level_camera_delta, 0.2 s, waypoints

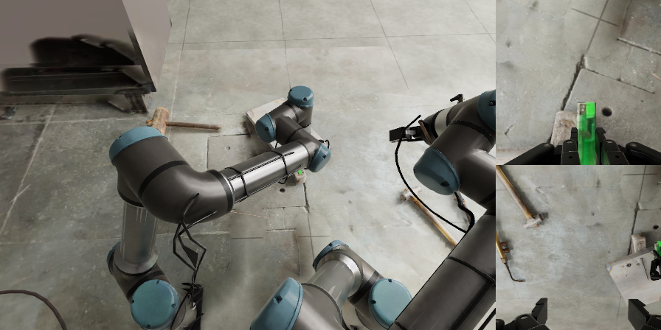R 410 637 479, 2 88 48, -100 2 1, 88. L 155 932 593, 5 99 -12, -92 0 -39, 22. Camera 1075, -2 84 53, 100 2 0

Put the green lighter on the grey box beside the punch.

L550522601499495500478
